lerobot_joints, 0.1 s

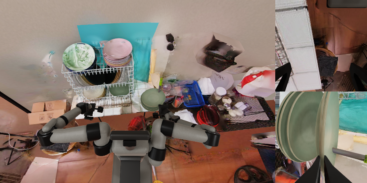R joints -33 101 -71 -138 -30 12 13, 363 -229 124, 78 36 -51, 46 22 86, 5. L joints -58 94 -76 -125 -3 21 -58, 294 335 84, -4 -1 -100, -100 -1 4, 89. Camera -173 -19 1220, 52 -2 -85, 0 -100 2
{"right_j1.pos": -32.5, "right_j2.pos": 101.5, "right_j3.pos": -70.8, "right_j4.pos": -138.3, "right_j5.pos": -30.2, "right_j6.pos": 11.6, "right_j7.pos": 13.1, "right_grip.pos": 6, "left_j1.pos": -57.9, "left_j2.pos": 93.6, "left_j3.pos": -75.7, "left_j4.pos": -125.3, "left_j5.pos": -2.8, "left_j6.pos": 21.1, "left_j7.pos": -57.7, "left_grip.pos": 99}

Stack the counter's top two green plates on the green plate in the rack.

{"right_j1.pos": -32.5, "right_j2.pos": 101.5, "right_j3.pos": -70.8, "right_j4.pos": -138.1, "right_j5.pos": -30.2, "right_j6.pos": 11.0, "right_j7.pos": 13.9, "right_grip.pos": 0, "left_j1.pos": -57.9, "left_j2.pos": 93.6, "left_j3.pos": -75.7, "left_j4.pos": -125.3, "left_j5.pos": -2.8, "left_j6.pos": 21.1, "left_j7.pos": -57.7, "left_grip.pos": 99}
